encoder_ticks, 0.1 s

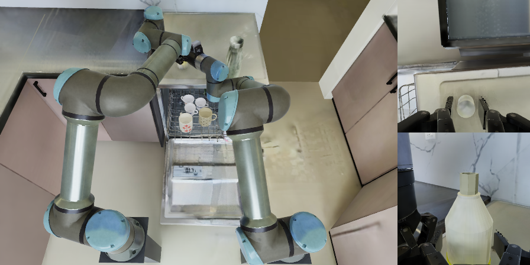R joints 101 -32 72 -203 -64 173, 851 124 -526, 76 60 -26, 62 -79 0, 73. L joints 74 -43 58 -105 -90 -280, 794 217 -607, 0 0 -100, 100 -10 0, 37. Camera -123 40 305, 51 -1 -86, 0 -100 2
3200,1679,2864,-259,1321,4018,73,2894,1558,2707,854,1019,-1132,37

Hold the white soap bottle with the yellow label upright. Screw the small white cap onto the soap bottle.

3201,1678,2867,-260,1320,4018,73,2894,1559,2707,854,1019,-1133,37
